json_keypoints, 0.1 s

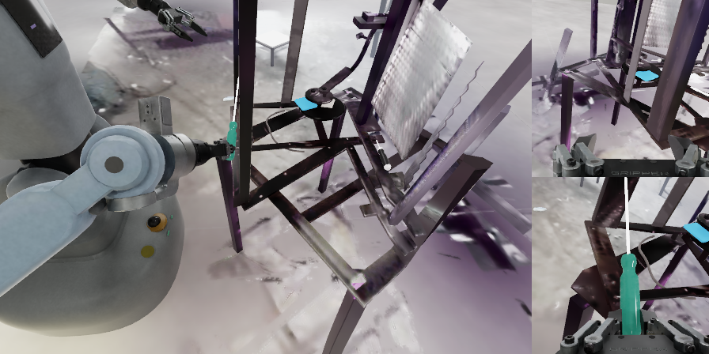R 408 -50 609, 38 72 -59, 92 -25 29, 19. L 319 346 707, 78 -45 -44, -42 -89 17, 79. Camera 461 -521 1026, 5 67 -74, 100 -7 0
{"right": {"points": [362.7, -136.1, 679.9, 389.8, -45.3, 603.7, 426.1, -55.1, 615.0]}, "left": {"points": [225.4, 399.7, 759.4, 297.9, 301.8, 715.1, 339.4, 389.7, 698.4]}}

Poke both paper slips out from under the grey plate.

{"right": {"points": [362.9, -137.1, 679.9, 399.5, -45.6, 610.7, 417.9, -51.2, 615.9]}, "left": {"points": [228.0, 386.8, 755.1, 300.4, 287.2, 714.8, 342.5, 373.5, 695.9]}}
